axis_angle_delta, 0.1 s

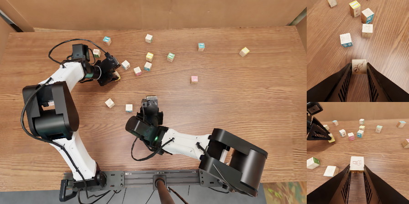R 300 48 74, 85 6 -52, 3 -100 -5, 29. L 462 207 47, 31 -53 -79, -86 -50 0, 30. Camera 66 33 790, 32 -1 -95, -3 -100 0

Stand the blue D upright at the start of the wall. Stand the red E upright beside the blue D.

right position: -0.3 -1.4 -2.0; rotation: -0.73 -0.38 -0.57 3.6; gripper: 1.8
left position: 0.0 0.0 0.0; gripper: 1.9
